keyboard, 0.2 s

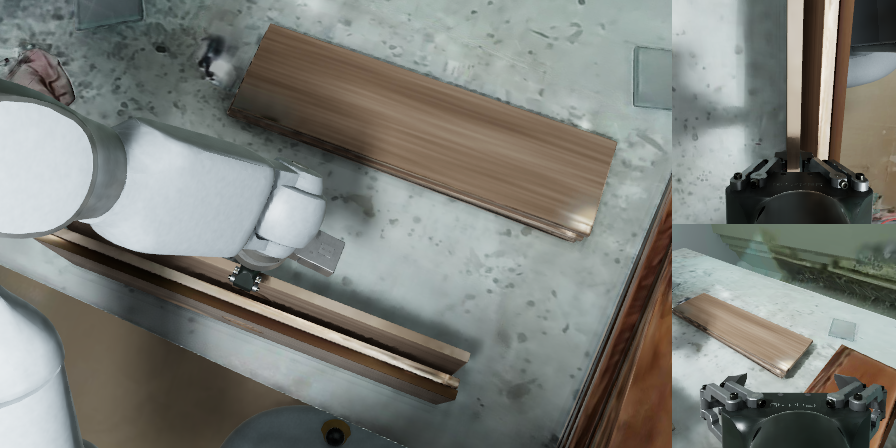R 479 812 89, -20 58 79, 97 1 23, 102. L -126 970 212, -22 98 -3, -36 -11 -93, 15. Camera 1151, 0 96 29, 100 0 0

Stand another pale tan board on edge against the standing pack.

L> a2 f6 s3 x15
